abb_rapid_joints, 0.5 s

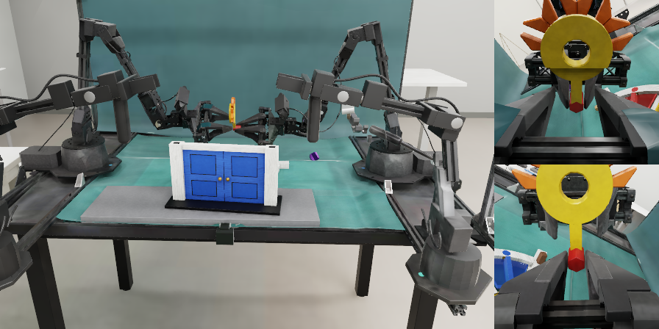R joints -8 15 52 -9 -69 -27, 35 -8 123, -1 100 0, 86 0 51, 14. L joints 6 10 54 7 -65 27, 25 21 144, 0 -100 1, -87 -1 -50, 37. Camera -1175 -92 477, 93 4 -36, 5 -100 0
T_ROB_R: MoveAbsJ [-7.7,15.0,52.1,-8.7,-69.1,-27.0], vmax, fine, tool0;
T_ROB_R: g_MoveTo 14.4;
T_ROB_L: MoveAbsJ [5.6,9.8,54.0,6.7,-64.9,27.1], vmax, fine, tool0;
T_ROB_L: g_MoveTo 37.2;

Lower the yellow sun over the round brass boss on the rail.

T_ROB_R: g_MoveTo 0.0;
T_ROB_L: MoveAbsJ [7.8,-5.9,73.0,9.0,-56.6,17.0], vmax, fine, tool0;
T_ROB_L: g_MoveTo 38.1;
